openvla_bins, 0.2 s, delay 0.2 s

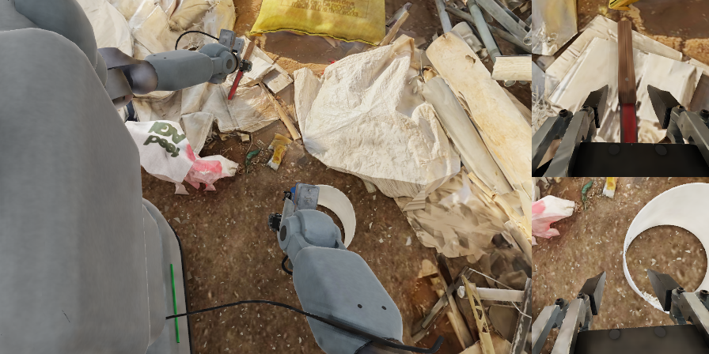R 51 110 928, -7 3 100, 98 16 7, 55. L -81 -394 1306, 20 -25 95, 96 25 -13, 50. Camera 1008, 0 -47 -88

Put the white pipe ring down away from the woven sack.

127 128 141 128 128 128 139 126 125 106 128 128 128 127
